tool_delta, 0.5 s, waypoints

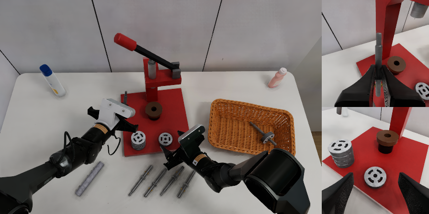R 41 850 317, -57 46 68, 76 0 65, 74. L -119 743 393, 35 46 82, 92 0 -39, 10. Camera 927, 0 88 47, 100 0 0

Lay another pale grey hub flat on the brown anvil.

R499501524498500500501 L501500499499500500490
